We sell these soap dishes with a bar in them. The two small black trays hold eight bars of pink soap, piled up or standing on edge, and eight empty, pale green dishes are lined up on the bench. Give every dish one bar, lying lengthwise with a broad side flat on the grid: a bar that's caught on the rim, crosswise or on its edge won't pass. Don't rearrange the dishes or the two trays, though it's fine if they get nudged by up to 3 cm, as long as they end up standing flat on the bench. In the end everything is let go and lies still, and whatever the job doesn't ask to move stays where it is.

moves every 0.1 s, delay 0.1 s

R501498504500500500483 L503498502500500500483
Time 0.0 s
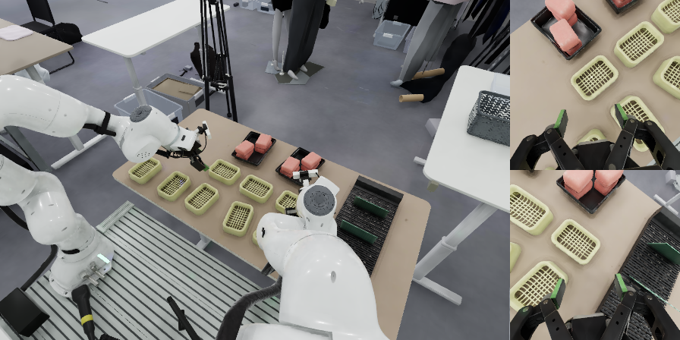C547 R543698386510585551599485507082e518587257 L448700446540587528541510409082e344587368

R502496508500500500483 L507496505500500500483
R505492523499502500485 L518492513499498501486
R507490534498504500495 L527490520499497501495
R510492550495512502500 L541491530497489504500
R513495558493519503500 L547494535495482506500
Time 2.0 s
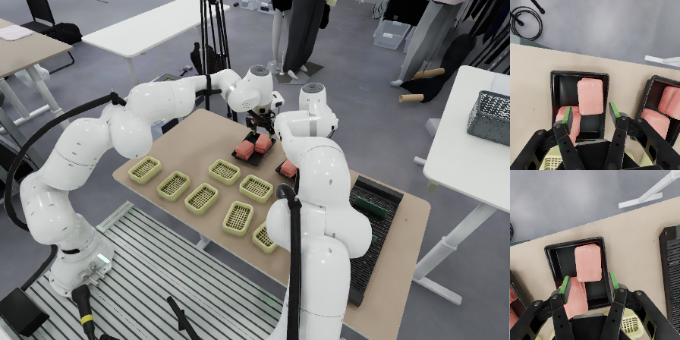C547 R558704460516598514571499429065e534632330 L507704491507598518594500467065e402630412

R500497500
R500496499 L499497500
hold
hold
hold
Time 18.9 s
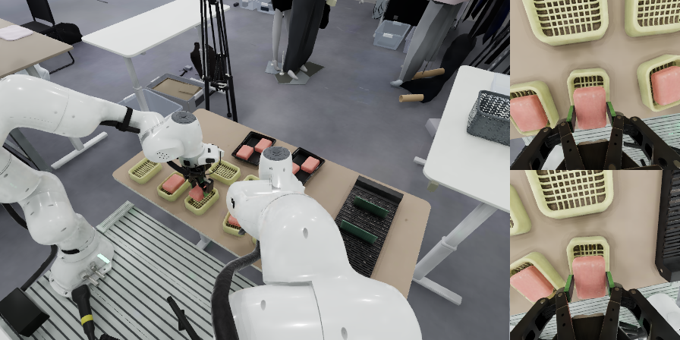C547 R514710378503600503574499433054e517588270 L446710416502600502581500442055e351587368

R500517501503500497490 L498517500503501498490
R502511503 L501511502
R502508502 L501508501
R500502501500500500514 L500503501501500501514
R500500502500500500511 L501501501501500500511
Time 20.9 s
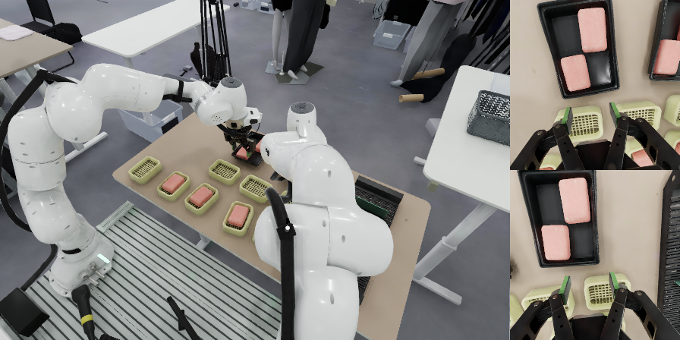C547 R543705435510599513578500438066e529607311 L486705467507599510584499447066e384605399

R531506558501498499500 L542505552502498500500
R527509553 L538508546
R525510547499499498500 L533510542501499501500
R514511530 L522511526
R507512517 L513511514
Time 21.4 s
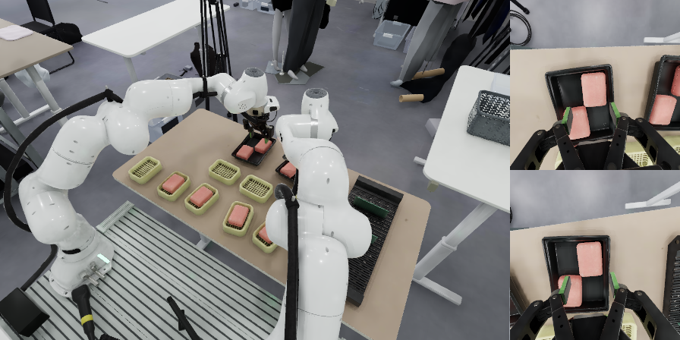C547 R557709460511598514580500440066e534632331 L504708491508599511586499449066e400629413

R503506506 L504506504
R502501501 L500501502
hold
R500502500
R501503500 L500502500
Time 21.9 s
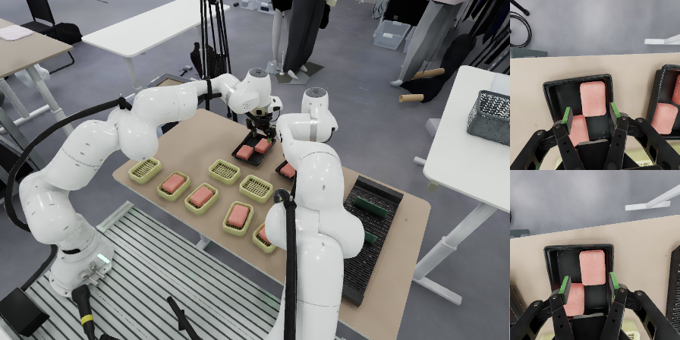C547 R558710463512598514580499440066e534641334 L506710493507599512586500450066e403636415

R501502500 L500502500
hold
hold
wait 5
R500505501 L500505500
R500510501 L501510500
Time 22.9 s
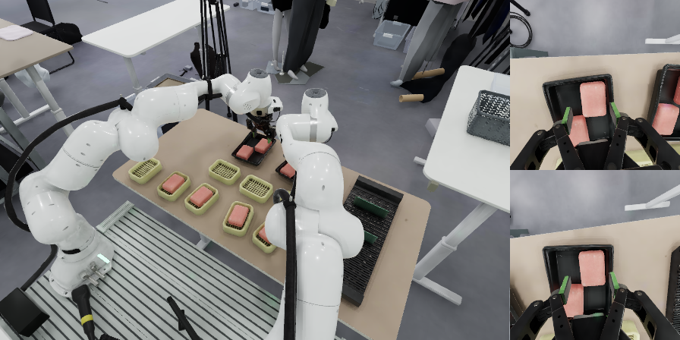C547 R558711463512598514580499440066e533641335 L506711493507599512586500449066e404637415

R501515502 L502515500
R502515502 L502516501501501499500
R502511501 L501511501
R501507501 L500507501
R500502501 L498502501
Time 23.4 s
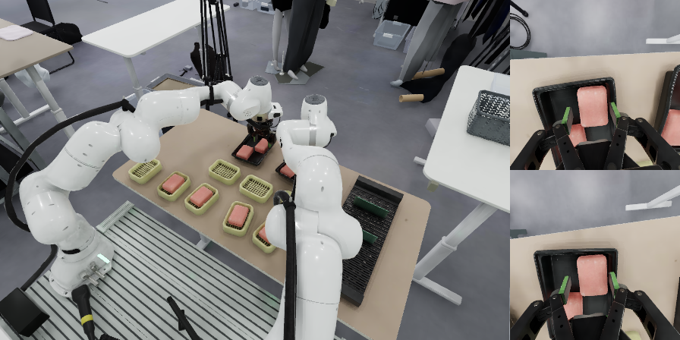C547 R559718464512598514580499440066e534644336 L507717493507599513586500449066e404638415

R499501501 L498501501
R495500504 L494501503
R491501505 L491501505
R495502503 L494502503
R502504499 L500503499
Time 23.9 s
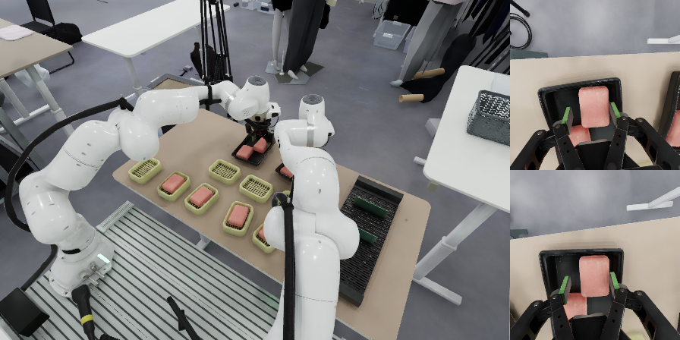C547 R557719465512598514580499440066e533647337 L504718495507599513586500449066e403638416

R506505498 L505505496
R503506499 L504506498
R499504499501500501466 L501504501499500500466
R499502500501500501466 L500502501499500500466
R500500499500500501468 L500500500499500500468
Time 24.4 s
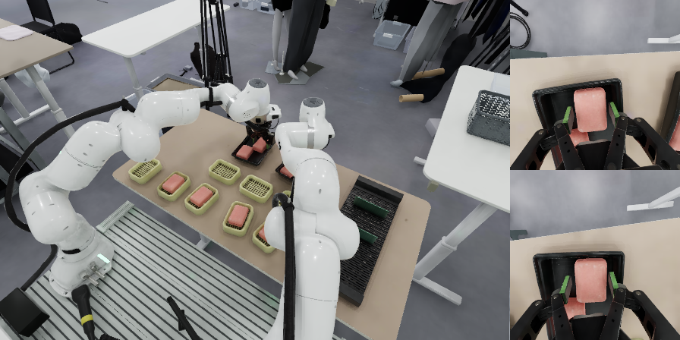C547 R558721465512598514580499440059e533648337 L505720495507599513586500448060e404639416

R500499499499500501476 L500500499500500500477
R499495500500500500476 L500496499500500500477
R499491500500500500476 L500492499500500500477
R499481499 L500480499
R500473498 L499472499
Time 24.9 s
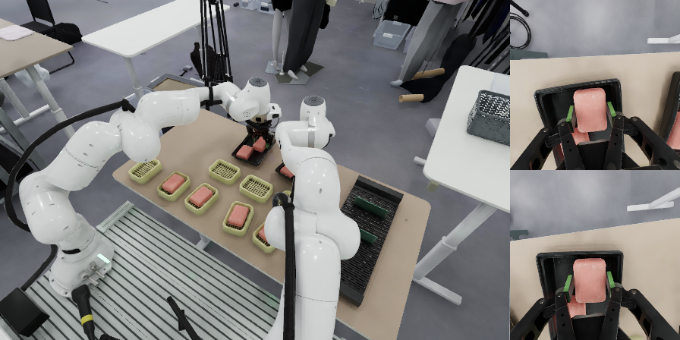C547 R558719465512598515580499440055e533645336 L505718495507599513586501448055e404638416

R496471487500504500490 L491470491499496500490
R491475476500507501490 L483475482499493500490
R486484463499518500490 L473483473500482500490
R486488458500529500490 L470488470501471499490
R484495458500533499490 L469495468500467500490
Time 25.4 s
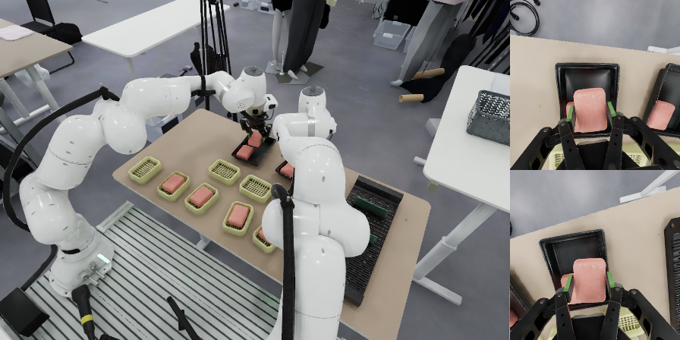C547 R555706455514598511566500425055e531628328 L498705487504599513595500468055e398623410

R483496457500535499490 L469496468500466500490
R485496457500536499490 L469496469500465500490
R485496457500535500490 L469497468501465500490
R484498457500535500490 L469498468501465500490
R485499457500535500490 L469499469501465500490
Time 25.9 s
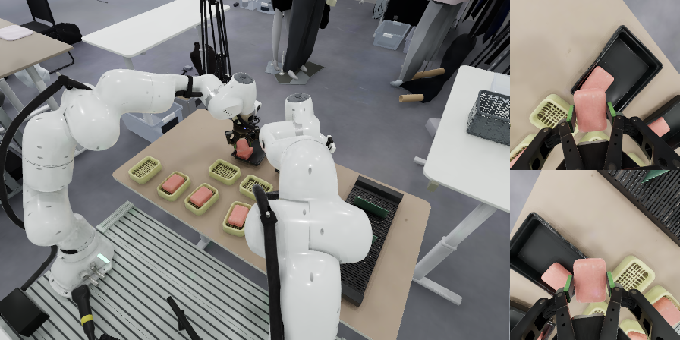C547 R547704432519598500504499400055e523610315 L482703471494599513594501534055e389607397

R484500458500534499490 L469501469500465499490
R484501457499534500490 L469502469500466499490
R486504462499528500490 L473506473500472500490
R488507468500522500490 L477508476500478500490
R492511480501512500490 L485511484500488499490
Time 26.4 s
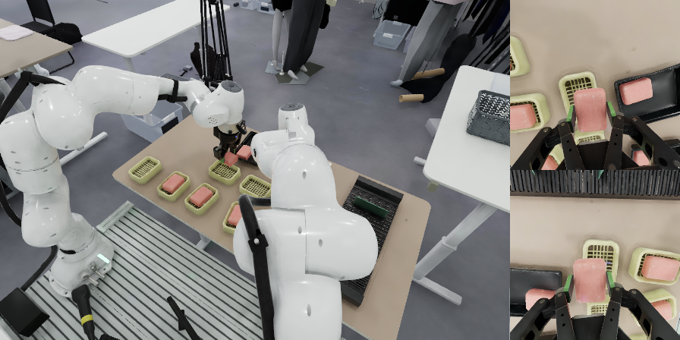C547 R539705411516598489447499415055e519601305 L467705455487599508558501581055e381598389

R495512488500504500490 L491511491500496499490
R499507496 L496506496
L499501498
R500498501
hold
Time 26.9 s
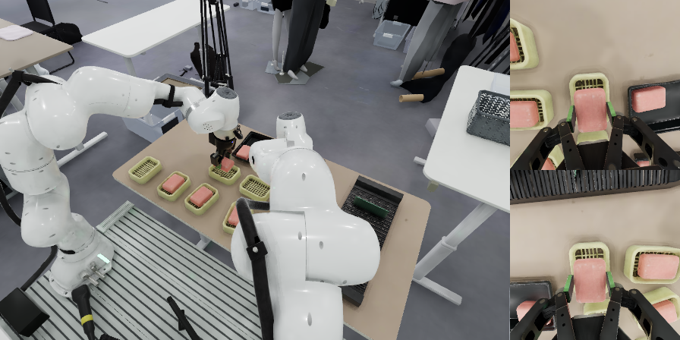C547 R538709407515598488441499419055e519600302 L464708452487599507552500585055e379597388

hold
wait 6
R500506500499500498490 L500507500501500501490
R500512500498500497490 L501513500502500502490
R500517501498500497490 L502517501
R501517502 L503517502
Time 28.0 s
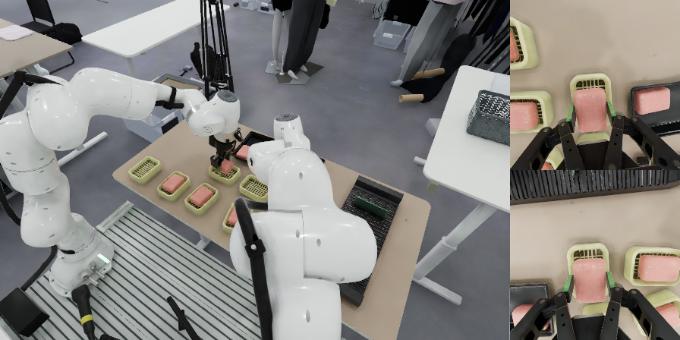C547 R537711406517597486441499420055e518600304 L463711451486599508552500585055e380597388

R502510501 L500511503
R501507500 L500508502
R501503501500500499514 L501503501500500501514
R501502501500500499510 L501501501500500501510
R500497502500500499510 L502496501500500500510
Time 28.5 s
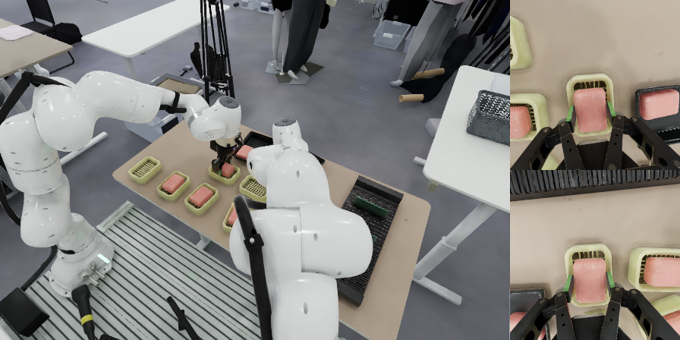C547 R538715407518597485440499420058e518602306 L464716451486599509552500585059e382599388

R499493501 L502493500
R498484507500498500500 L504485501500502500500
R497478512500496500500 L507478503500504500500
R498481523501486502500 L512480511499514500500
R499489531501476503500 L515486517498524499500
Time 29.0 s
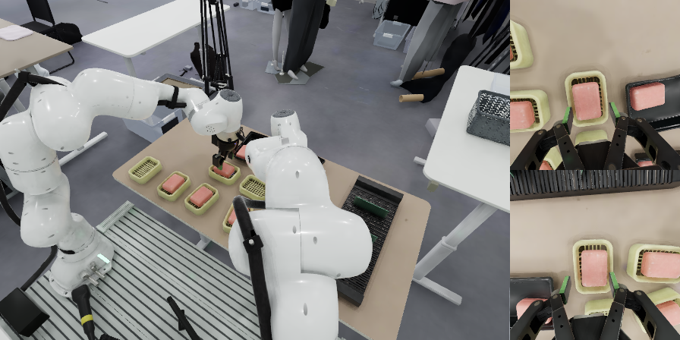C547 R536708411519597487446500416065e518602306 L466708453487599510558500582065e381598388

R503497536502470505500 L517495522497529498500
R503498536501467506500 L519497523496532498500
R502498535501466506500 L519499523496533498500
R501500535500466506500 L519499523496533498500
R501503536500466506500 L518501522496533499500
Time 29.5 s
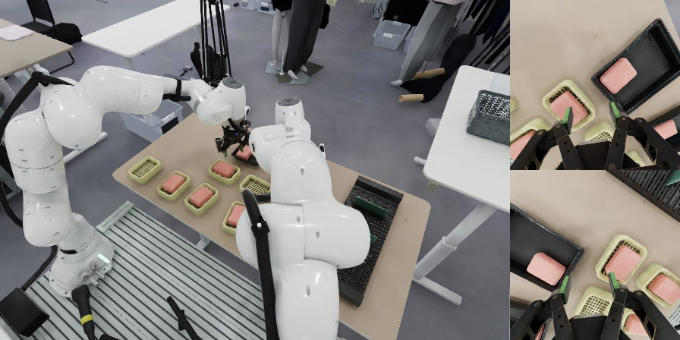C547 R537704429515599499503499400065e520608313 L475705464496599509593500536065e384602393

R503503536499467506500 L519501523495533499500
R503503535497467506500 L519503523495533500500
R501504535497466506500 L518505523495533501500
R502508532497472505500 L516508519496528501500
R502511527498478503500 L514510516496523501500
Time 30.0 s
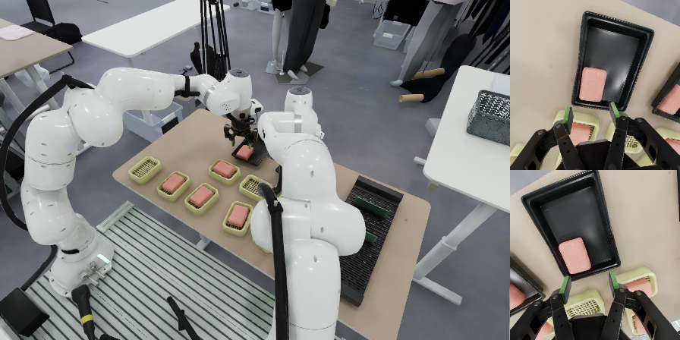C547 R537706447504600502562499421065e526622326 L484706476500600503597501475065e390610403

R500511518498487502500 L508512511498514500500
R501511511499495501500 L505512507499506500500
R502506503 L502507502
R501502501 L501502501
hold
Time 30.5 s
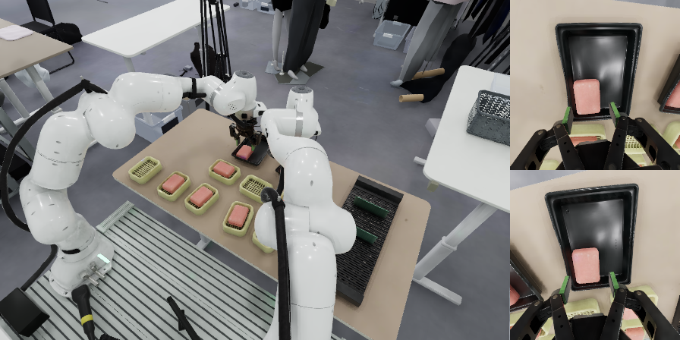C547 R537711454501600500574499433065e528636333 L487711479500600500591500457065e394617408

hold
R501502500
hold
hold
hold
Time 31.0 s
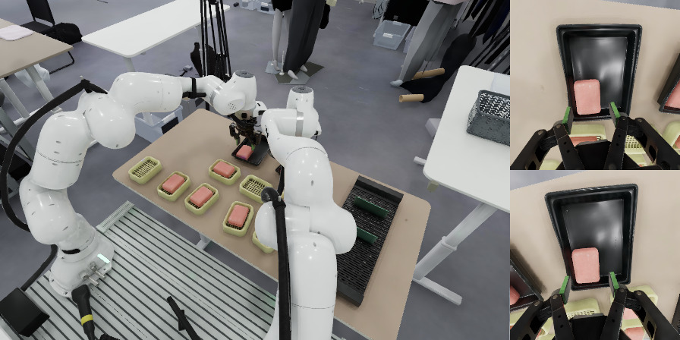C547 R538711453501600500574499433065e528636333 L487710480500600500590500457065e394617408

hold
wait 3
R500505500 L501505501
R500510501 L501510501500501500500
R500515502 L502515501
R501517501 L502516501
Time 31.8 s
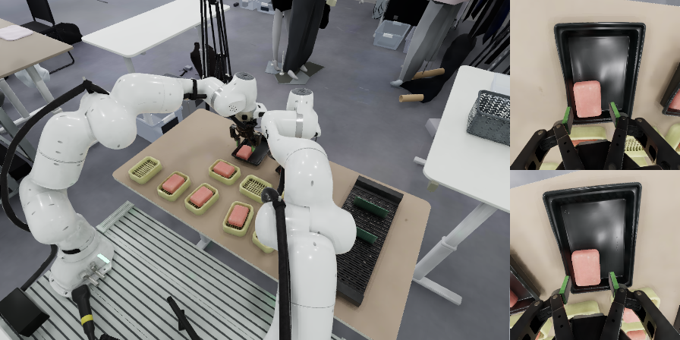C547 R538714454501600500574499433065e528637334 L487713480500600500590500457065e394618409

R500512500 L500512500
R500508500 L500508500
R501503499 L500503500
R501502499 L501502499
R505501496 L506501497
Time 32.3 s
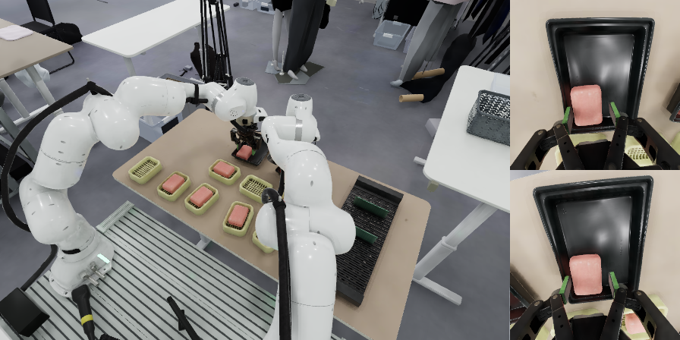C547 R538719454501600500574499433065e528638334 L488718480500600500590500457065e395619410

R507500492 L510501495
R505501494 L506502497
R499503499 L499504501
R496506502 L495504503
R498506502 L497505502
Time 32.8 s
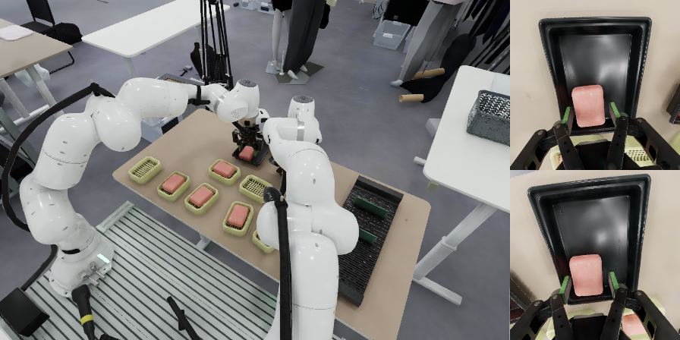C547 R539720453501600500574499433065e529636333 L489719479500600500590500457065e396621410

R501503501500500500466 L500504499500501500466
R500501501500500500466 L500502500500501500466
R500500500500500500468 L500500500500501500469
R500500499500500500477 L500500500500500500477
R500498499500500500477 L500496500500500500477
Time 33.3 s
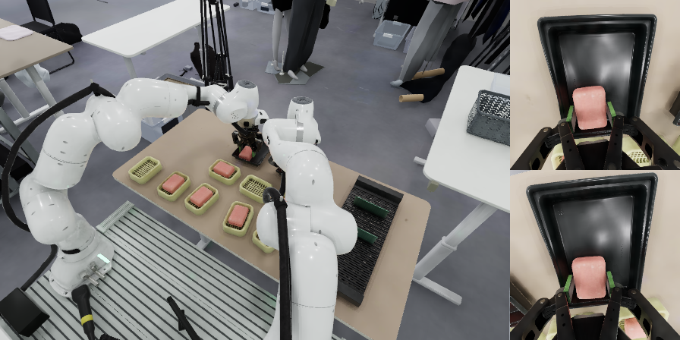C547 R539721453501600500574499433055e529637334 L489720479500600500590500456055e396621410

R500495499500500500477 L500491500500500500477
R500488500 L500479500
R500482499 L499470499
R498476498 L484465495
R496474497 L469467492
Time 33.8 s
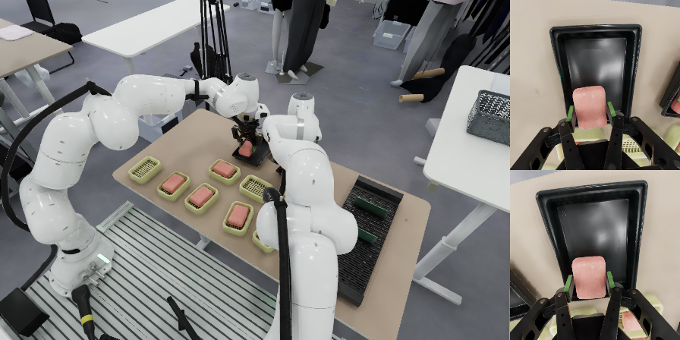C547 R539716453501600500574499433055e528636333 L488711479500600500590500456055e394617408

R488476493500506500490 L449476488
R482479489500512500490 L441484487500501499490
R476485484500519500490 L437494484
R476487484500524500490 L439496484500502499490
R476491484500526500490 L439498484
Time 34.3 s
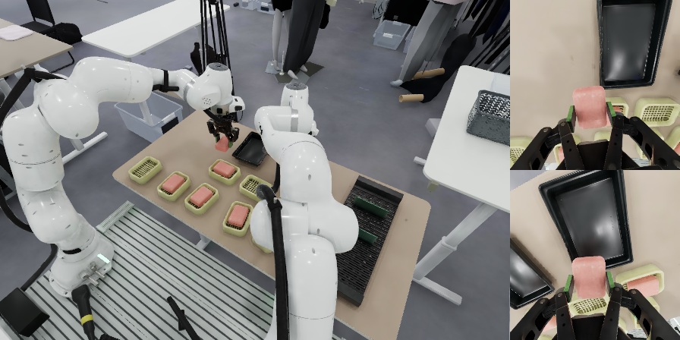C547 R531705448501600500557499418055e525626328 L461701473499600500589501455055e376599397

R475492484500527500490 L439499485500502499490
R474493483500528500490 L438501485
R475493483500528500490 L438502485
R475494483500527500490 L438502485500502498490
R474496483500527500490 L438503485
